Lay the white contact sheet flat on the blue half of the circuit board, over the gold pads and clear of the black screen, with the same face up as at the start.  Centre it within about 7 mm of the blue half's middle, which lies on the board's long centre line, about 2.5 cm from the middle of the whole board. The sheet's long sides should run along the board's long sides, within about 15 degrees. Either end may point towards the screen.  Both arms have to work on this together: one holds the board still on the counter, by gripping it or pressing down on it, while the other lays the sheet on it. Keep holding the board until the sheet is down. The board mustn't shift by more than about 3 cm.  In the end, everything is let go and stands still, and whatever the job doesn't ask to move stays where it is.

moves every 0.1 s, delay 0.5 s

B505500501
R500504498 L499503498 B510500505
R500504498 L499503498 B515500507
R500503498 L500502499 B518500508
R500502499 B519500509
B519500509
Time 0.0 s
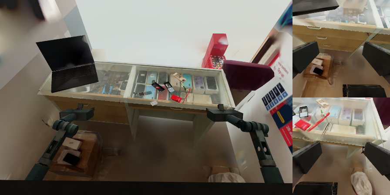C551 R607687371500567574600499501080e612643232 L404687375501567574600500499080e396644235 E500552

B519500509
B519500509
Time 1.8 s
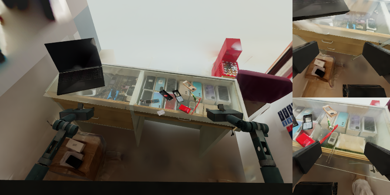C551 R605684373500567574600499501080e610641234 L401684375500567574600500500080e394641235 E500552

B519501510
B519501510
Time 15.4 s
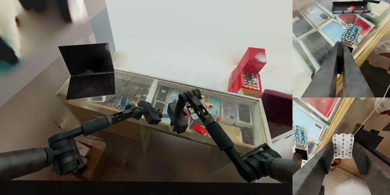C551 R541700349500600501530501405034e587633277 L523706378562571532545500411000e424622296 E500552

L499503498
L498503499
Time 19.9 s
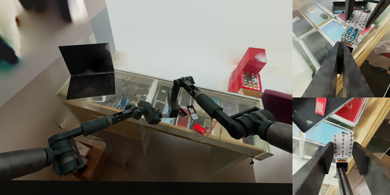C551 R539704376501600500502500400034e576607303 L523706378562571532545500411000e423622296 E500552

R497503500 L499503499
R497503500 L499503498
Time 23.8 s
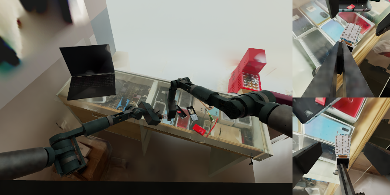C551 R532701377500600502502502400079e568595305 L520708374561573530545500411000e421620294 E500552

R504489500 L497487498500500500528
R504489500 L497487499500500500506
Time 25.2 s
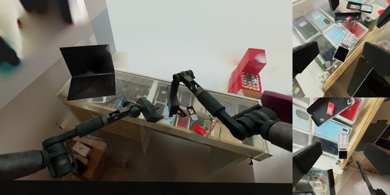C551 R535694374501600501503501400079e576608299 L518698374561573530544500410080e415624293 E500552

hold
hold
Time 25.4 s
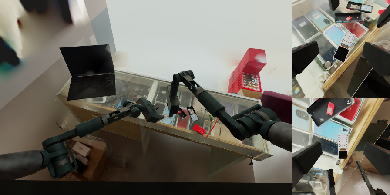C551 R535694374501600501503501400079e576608299 L518698374561573530544500410080e415624293 E500552

hold
hold
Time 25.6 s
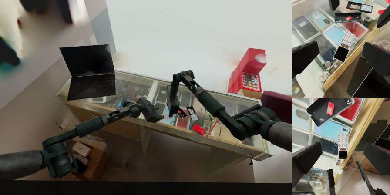C551 R535694374501600501503501400079e576608299 L518698374561573530544500410080e415624293 E500552

hold
hold
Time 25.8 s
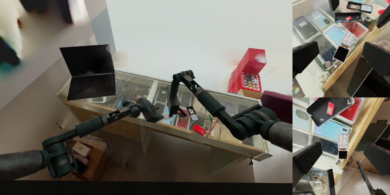C551 R535694374501600501503501400079e576608299 L518698374561573530544500410080e415624293 E500552

done
